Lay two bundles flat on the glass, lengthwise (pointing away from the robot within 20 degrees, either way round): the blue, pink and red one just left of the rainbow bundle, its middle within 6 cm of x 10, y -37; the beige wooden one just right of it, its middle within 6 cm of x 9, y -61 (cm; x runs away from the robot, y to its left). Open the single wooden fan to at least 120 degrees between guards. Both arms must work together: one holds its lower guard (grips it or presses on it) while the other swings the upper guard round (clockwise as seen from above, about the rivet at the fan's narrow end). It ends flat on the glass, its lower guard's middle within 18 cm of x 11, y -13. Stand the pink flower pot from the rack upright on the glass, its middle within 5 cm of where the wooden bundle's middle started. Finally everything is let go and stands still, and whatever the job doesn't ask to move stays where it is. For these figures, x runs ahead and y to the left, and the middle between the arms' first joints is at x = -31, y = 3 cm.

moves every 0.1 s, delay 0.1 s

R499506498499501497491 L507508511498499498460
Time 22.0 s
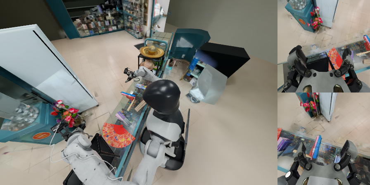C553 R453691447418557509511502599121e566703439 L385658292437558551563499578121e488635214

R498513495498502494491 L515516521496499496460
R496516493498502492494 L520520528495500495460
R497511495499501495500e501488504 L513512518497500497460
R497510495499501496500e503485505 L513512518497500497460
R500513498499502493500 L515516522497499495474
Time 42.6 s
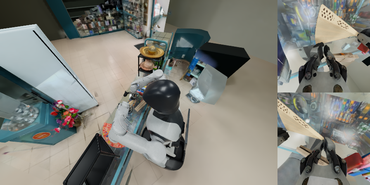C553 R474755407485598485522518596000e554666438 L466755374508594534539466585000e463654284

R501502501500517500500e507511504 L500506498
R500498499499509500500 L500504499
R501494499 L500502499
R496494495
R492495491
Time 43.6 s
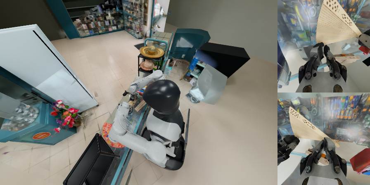C553 R471753403483598488539518590000e552668438 L466757373508594534539466585000e463655285

R494499495
R495499496
R497499498
hold
hold
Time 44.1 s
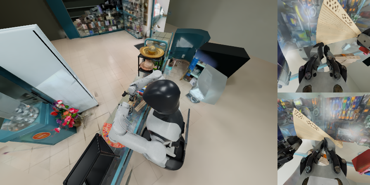C553 R469753401483598488539518590000e550668437 L466757373508594534539466585000e463655285

hold
L500501500
L501503500
L501504500
L501504500
L501504500
L500504500
L500504500
L500504501
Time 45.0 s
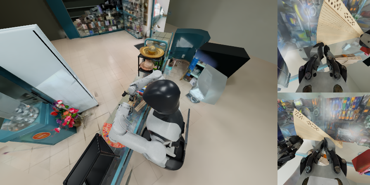C553 R469753401482598488539518590000e550668437 L466759373508594534539466585000e463656285

L499504501
L499504500
L499503500
L499504500
L499505500
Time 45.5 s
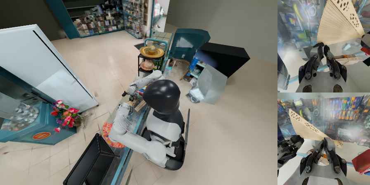C553 R469753401482598488539518590000e550668437 L466760374508594534539465585000e462657285

L500500500
L500500500
hold
hold
L499501500
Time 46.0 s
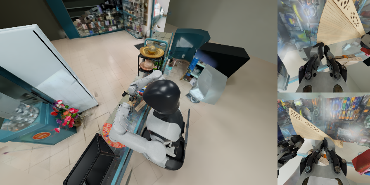C553 R469753401482598488539518590000e550668437 L466760374508594534539465585000e463657286

L499502500
L500502500
L500502499
L500502499
L500502499
L500502499
L500502499
L500502499
L500502499
R500501501
R499502502
R499502503
R499502503
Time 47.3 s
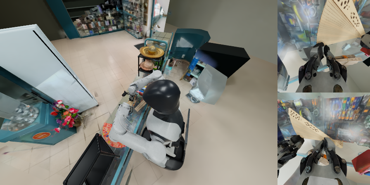C553 R468753402482598488539518590000e550668437 L466760374508594534539465585000e463657286

R499503502 L500502499
R500504502
R501504502 L500502499
R501503501
R500504501
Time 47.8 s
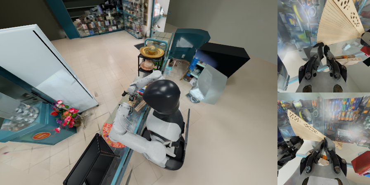C553 R468754402482598488539519590000e549668437 L466760374508594534539465585000e463657286

R500504501e498495498
R501504500e498495498
R501502501
R501503500
R501504500
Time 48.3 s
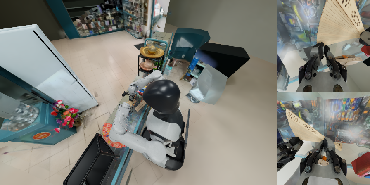C553 R468755403482598488539519590000e549667436 L466760374508594534539465585000e463657286

R500500500
hold
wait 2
R500502500
R500503500
R497504506
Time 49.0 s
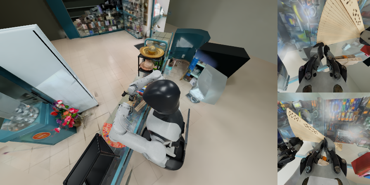C553 R467755403482598488539518590000e548667436 L466760374508594534539465585000e463657286

R494504512
R495504517
R497504518
R500504519
R502504519
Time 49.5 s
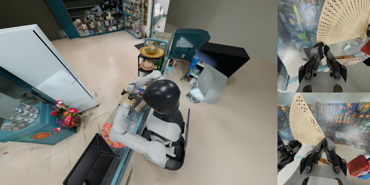C553 R464755409482597487538519590000e548667436 L466760374508594534539465585000e463657286

R505504519
R508504519 L500502499
R511504518 L500502499
R513503517 L500502499
R510503511 L500502499
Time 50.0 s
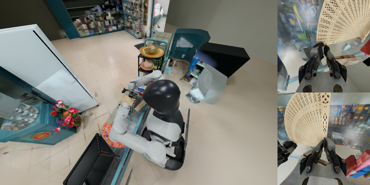C553 R466755417481597488538519591000e551668437 L466760374508594534539465585000e463657286

R510503507 L500502499
R511503507 L500502499
R512503507 L500502499
R508503504 L500502499
R508503502 L500502499
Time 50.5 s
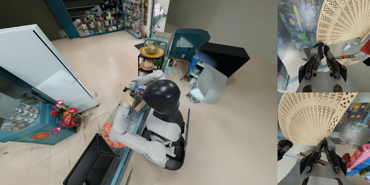C553 R469755422481598488539519590000e555668438 L466760374508594534539465585000e463657286

R509503502 L500502499
R511503502 L500502499
R511503502e511505503 L500502499
R510503502 L500502499
R507503500 L500502499
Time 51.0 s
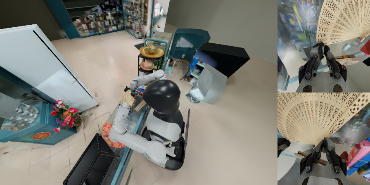C553 R472755423481598488538518590000e558668439 L466760374508594534539465585000e463657286

R505503499 L500502499
R504503499 L500502499
R503503499 L500502499
R503503499 L500502499
R503503499 L500502499
R503503499 L500502499
R503503499 L500502499
R505503499 L500502499
R507503500 L500502499
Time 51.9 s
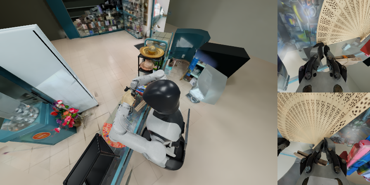C553 R473755423481598488538519590000e559669440 L466760374508594534539465585000e463657286

R509503501 L500502499
R509503501 L500502499
R507503500 L500502499
R505503500 L500502499
R504503500 L500502499
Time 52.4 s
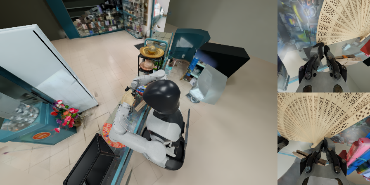C553 R475755424481597488538519590000e561669440 L466760374508594534539465585000e463657286

R504503499 L500502499
R504503499 L500502499
R504503500 L500502499
R503503500 L500502499
R503503499 L500502499
R506483495501496500540 L500481499
R509464491502493500540 L500460499
R507465488504490502540 L494453499502502502500
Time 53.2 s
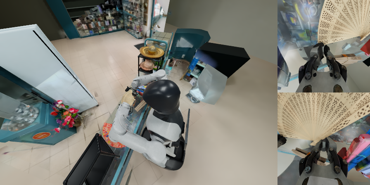C553 R477752422484598488535517592019e562668440 L466756373508594533539467586000e463655285

R508479487505487503540 L489460496501504503500
R509488486504487501540 L489468494500503503500
R510490486503488501540 L482474490500504505500
R510489485504487501539 L475480484499507507500
R510490486504488501525 L474484483499507507500
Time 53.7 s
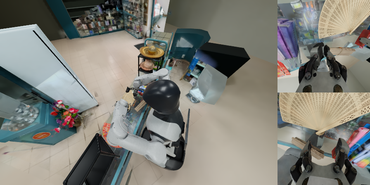C553 R482743416483598491514511598091e567664440 L460739369505595532547469583000e466644278

R509491486503488501511 L474486483499507507500
R511492486503487501500 L472487481499507508500
R510492486503488501500 L473488482499506508500
R510492486503488501500 L474488482499507507500
R511493485502486501500 L473488481498508507500
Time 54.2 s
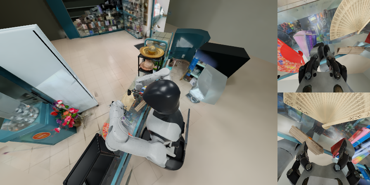C553 R488739409484599494492505600109e570662440 L447733360496595530561479576000e468637272

R510494485502487501500 L472489481498507507500
R510495486502488501500 L472488482499507508500
R511496485501486501500 L471487481499507508500
R510496486501487501500 L473488482499507507500
R509497486501488501500 L473488482499507507500
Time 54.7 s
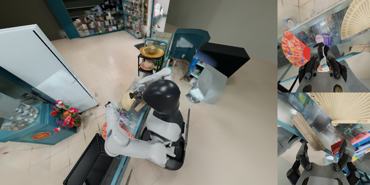C553 R494737402485599493468502595109e573662440 L433728350487595528574491566000e469633267

R510497485501487501500 L471487481499507508500
R510498485500487501500 L473488482499506507500
R505498491500493501500 L484493490500503504500
R506499490500492501500e503493498 L494497497
R508499487500488501500e503492498
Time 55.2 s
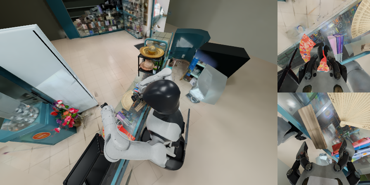C553 R499737396486599491451501587109e575662440 L422724342480594527581500559000e470631262

R510499487500488501500
R505499492500493501500
R504500493500494500500
R504500493500494500500
R504500493500494501500
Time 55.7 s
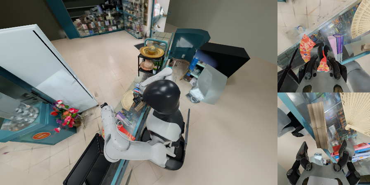C553 R503737391487599489438501578109e576661439 L422723342480594528581500559000e471631262

R504499493500494501500e501493498
R504499493500494501500e500492497
R504499494501494500500
R503500494500495500500
R502500496
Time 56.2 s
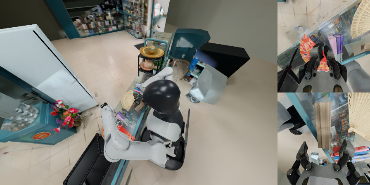C553 R505737388488599488431501572109e576659439 L422723342480594528581500559000e471631262

R500499499
hold
hold
hold
R499514500 L500500500500500500540
R499528500 L500500500500500500540
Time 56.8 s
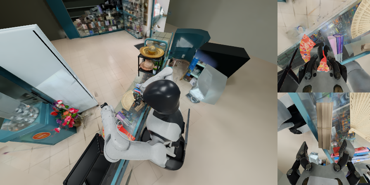C553 R505738387488598487429500571109e576659439 L422723342480594528581500559005e471631262

R503532498 L500500500500500500540
R504520498 L500500500500500500531
R503516499 L500500500500500500518
R501517499501500500500 L500500500500500500508
R502517499
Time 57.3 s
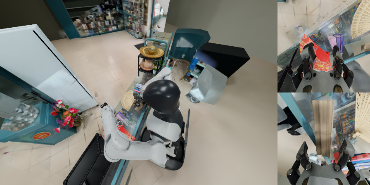C553 R505749388487598487429500571109e573661440 L422723342480594528581500559059e471631262

R502514498
R502511499e498507502
R501509500e499507502
R500508500
R499508500
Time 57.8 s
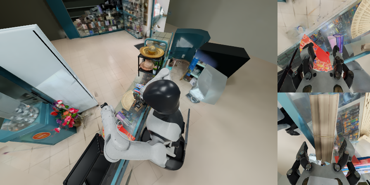C553 R505755387488599488429500570109e570663440 L422723342480594528581500559060e471631262

R500508500
R500506500
R500503500
hold
hold
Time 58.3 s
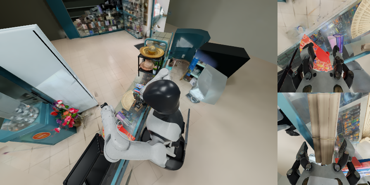C553 R505757387488599488429500571109e569664440 L422723342480594528581500559060e471631262

hold
R500501501500500501460
R500501500500500501460
R501500499499500500460
R501500499499500500460
R500500500500500500460
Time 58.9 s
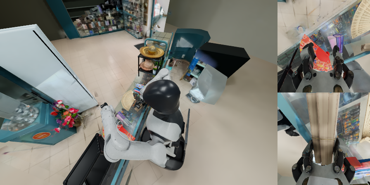C553 R505757387487598488429500571072e570664440 L422723342480594528581500559060e471631262

R500500500500500500460
R500500500500500500460
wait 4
R501476504
R501453509
R497443518500503503490
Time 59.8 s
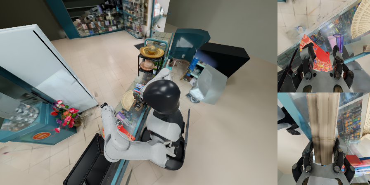C553 R507752388490599487429502571072e573664440 L422723342480594528581500559060e471631262

R498446525501505503490
R499466532501508503490
R499484536500511503490
R504494536499512501490
R502496524500508500490
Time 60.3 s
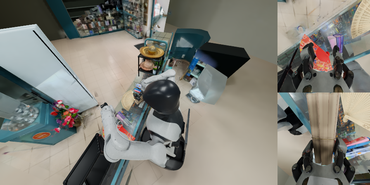C553 R508735402486598489439500579072e587669440 L422723342480594528581500559060e471631262

R502498524500508500490
R504499531500511500490
R505500537500513501490
R503499525500508501490
R503499524499508501490
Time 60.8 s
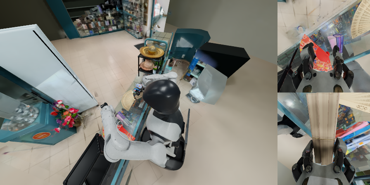C553 R509734417485598492453500588072e595677439 L422723342480594528581500559060e471631262

R504499532500510500490
R505500537500512500490
R503498525500509501490
R502496528500509502490
R503497535501511502490
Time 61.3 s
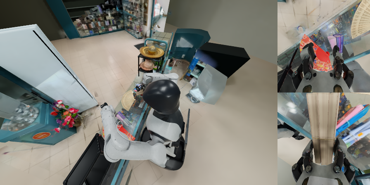C553 R511735430484599494467501594072e599679438 L422723342480594528581500559060e471631262

R504497539501512501490
R506496529501509500490
R504498526500509500490e502467494
R506499533501511500490e500463493
R509500541502512499490
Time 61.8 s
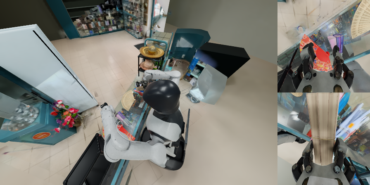C553 R512734445481598496485501599072e601669436 L422723342480594528581500559060e471631262

R506501525500508499490
R505500525500508500490e495482497
R505499531500510500490e492478497
R509500540501512498490
R505500526500508499490
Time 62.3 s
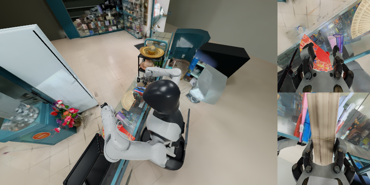C553 R515735461482598500502500600072e599660435 L422723342480594528581500559060e471631262

R504499526500508500490
R504500531500510501490e490490500
R506500537500512500490e487489501
R506500526501508499490
R504501526501508500490
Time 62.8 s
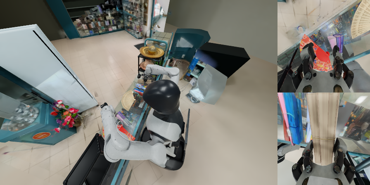C553 R517735476482598503519501598072e594658436 L422723342480594528581500559060e471631262

R504501532500511500490
R506501538500513500490
R504500525501508500490
R503512520501505500490
R502522520500505500490e484504505
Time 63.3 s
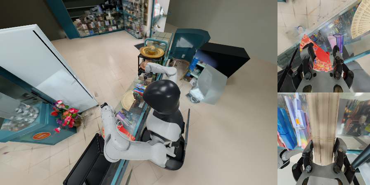C553 R519737490483598506534501594072e589659437 L422723342480594528581500559060e471631262

R505527521500506499490e482506505
R504518514501503499490
R501516507
R499516504
R501517503
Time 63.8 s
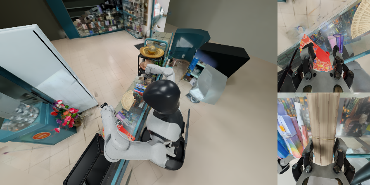C553 R520747497483598507540500592072e583661439 L422723342480594528581500559060e471631262

R500513503
R500510503
R500508502
R499507502
R499506502
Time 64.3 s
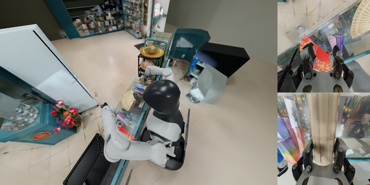C553 R520754498484598507540500592072e581663440 L422723342480594528581500559060e471631262

R499506502
R499505502
R499503502
R498500501
R498498501
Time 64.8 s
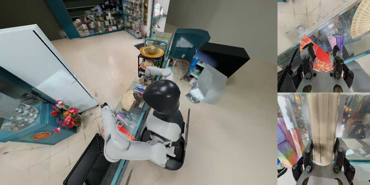C553 R521757498484598507540500592072e580664440 L422723342480594528581500559060e471631262

R498498501
R498498501
R498498501
R498498501
hold
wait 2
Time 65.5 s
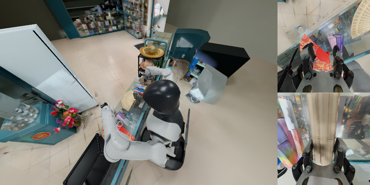C553 R520756498483598507540500592072e580664440 L422723342480594528581500559060e471631262

hold
R500500500499500500519
R500500500499500500519
R501500500500500499516
R501501499500500499505
hold
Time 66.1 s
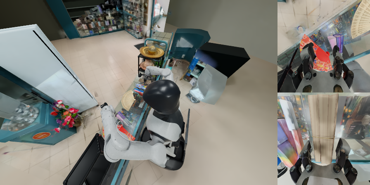C553 R520756499483598507540500592089e579664440 L422723342480594528581500559060e471631262

hold
hold
R501476500
R501452500
R496443503505506504500
R497449503508511506500
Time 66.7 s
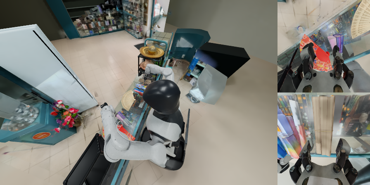C553 R521745499485598508541499591090e583662439 L422723342480594528581500559060e471631262

R498463501509513507500e535505493
R499473501511515507500e533510494
R497480498510515508500
R497481499510514508500
R499484500511514507500
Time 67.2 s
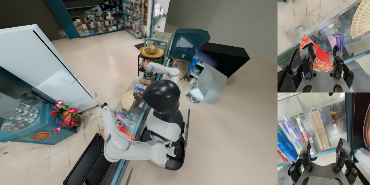C553 R521729500480593531565489575090e597661436 L422723342480594528581500559060e471631262

R500486500511514506500
R501486501511514506500
R501486501511515506500
R501488500511515506500
R500489500511514506500
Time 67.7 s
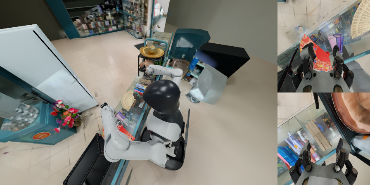C553 R522722502483582555585485550090e603659433 L422723342480594528581500559060e471631262

R501490500510515505500
R501491500510515505500
R500491501510515505500
R506490503512516502500
R509489505513519501500e447436478
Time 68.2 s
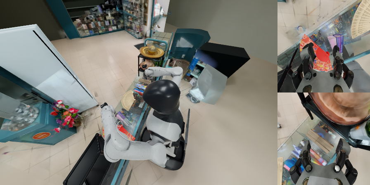C553 R522717503490571570596489524090e599651431 L422723342480594528581500559060e471631262

R511489505515521501500e445450482
R512488505516523501500e446465487
R512489505515523501500e451480493
R512490505514523500500e454489496
R511491506513521499500e454492495
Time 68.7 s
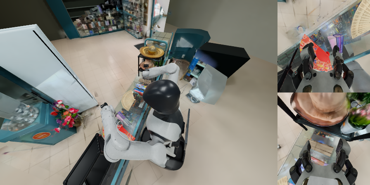C553 R528712505513556582599493489090e580634424 L422723342480594528581500559060e471631262

R510493506511518499500
R511494507509517499500
R512495508509517499500e450499488
R512496508509517498500e447502487
R514495509508517496500
